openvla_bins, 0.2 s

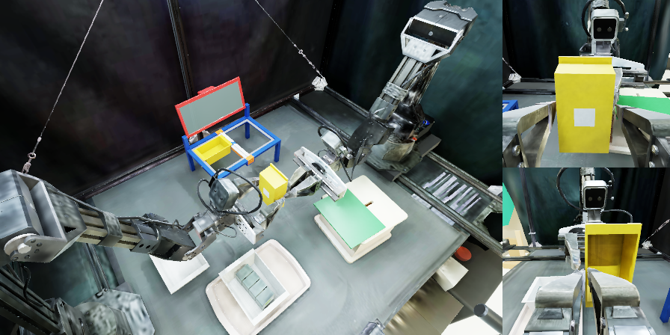R 80 58 607, -83 43 -35, -55 -63 54, 2. L 36 58 606, 80 -46 39, 60 60 -53, 62. Camera 681, 0 -65 -76

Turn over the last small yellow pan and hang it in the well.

136 123 132 128 128 128 0 112 137 121 128 128 128 255
